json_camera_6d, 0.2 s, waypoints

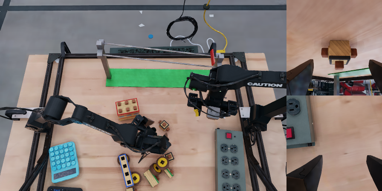R 255 76 941, -4 62 78, -98 -19 10, 56. L 66 142 1002, 50 -15 85, -71 -63 31, 70. Camera 1023, -1 -41 -91
{"right": {"position": [0.255, 0.076, 0.941], "rotation": [-0.217, 0.760, -0.612, -0.975, -0.194, 0.104], "gripper": 0.056}, "left": {"position": [0.066, 0.142, 1.002], "rotation": [-0.492, 0.759, 0.426, -0.709, -0.633, 0.309], "gripper": 0.070}}

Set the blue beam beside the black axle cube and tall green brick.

{"right": {"position": [0.255, 0.076, 0.941], "rotation": [-0.216, 0.761, -0.612, -0.976, -0.192, 0.105], "gripper": 0.056}, "left": {"position": [0.056, 0.159, 0.992], "rotation": [-0.440, 0.850, 0.290, -0.747, -0.526, 0.407], "gripper": 0.066}}
